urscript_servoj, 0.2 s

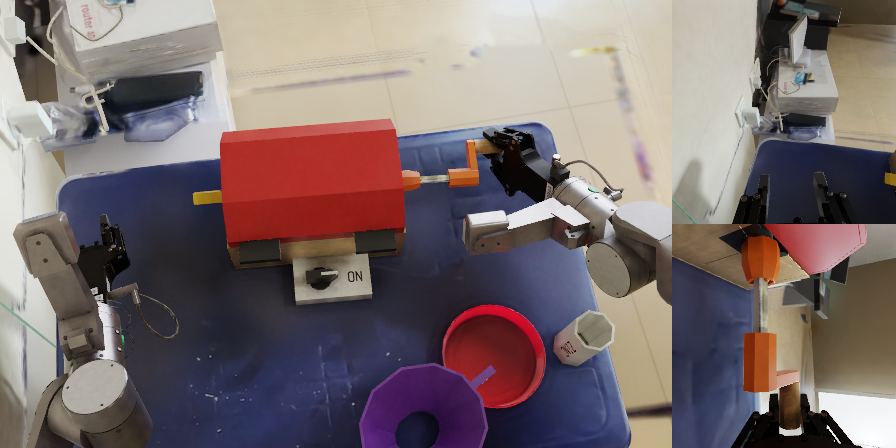R joints 73 54 -118 -78 9 -1 -17, 591 -256 71, 82 37 -44, 49 -4 87, 18. L joints 2 24 19 -116 -41 35 45, 506 260 146, 89 16 -43, 18 -98 0, 41. Camera 153 12 988, 36 -5 -93, -14 -99 0
servoj([1.2712, 0.9465, -2.0539, -1.3578, 0.1623, -0.0165, -0.2939]) # right
rq_move(191) # right
servoj([0.0372, 0.4217, 0.3257, -2.0302, -0.7096, 0.6128, 0.7872]) # left
rq_move(105) # left

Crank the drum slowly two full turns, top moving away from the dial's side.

servoj([1.2404, 0.9324, -2.0644, -1.3423, 0.1563, -0.0264, -0.3120]) # right
rq_move(235) # right
rq_move(102) # left
